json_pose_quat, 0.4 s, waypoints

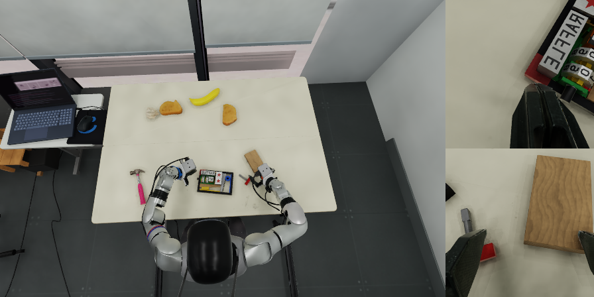R 330 -221 35, 66 41 -63, 52 -85 -1, 81. L 349 83 57, 25 -62 -74, -93 -37 0, 0. Camera 68 -35 1104, 35 -2 -94, -7 -100 0
{"right": {"position": [0.330, -0.221, 0.035], "rotation": [0.122, -0.871, -0.241, -0.411], "gripper": 0.081}, "left": {"position": [0.349, 0.083, 0.057], "rotation": [0.200, 0.773, -0.523, 0.298], "gripper": 0.000}}

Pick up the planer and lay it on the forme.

{"right": {"position": [0.352, -0.229, 0.046], "rotation": [0.103, -0.880, -0.201, -0.418], "gripper": 0.082}}
